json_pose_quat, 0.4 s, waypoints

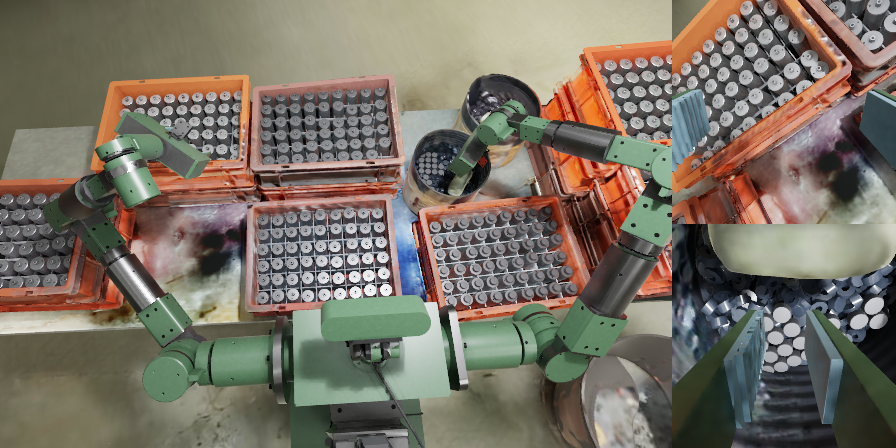R 500 -313 160, 12 14 -98, -77 63 0, 22. L 457 359 403, 56 -3 -83, -53 -78 -33, 86. Camera -24 52 1128, 35 -1 -94, -6 -100 -1
{"right": {"position": [0.500, -0.313, 0.160], "rotation": [0.083, -0.426, 0.900, 0.038], "gripper": 0.022}, "left": {"position": [0.457, 0.359, 0.403], "rotation": [0.083, -0.902, 0.321, -0.278], "gripper": 0.086}}

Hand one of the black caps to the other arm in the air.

{"right": {"position": [0.508, -0.307, 0.087], "rotation": [0.078, -0.423, 0.902, 0.034]}, "left": {"position": [0.457, 0.357, 0.401], "rotation": [0.083, -0.901, 0.321, -0.278]}}
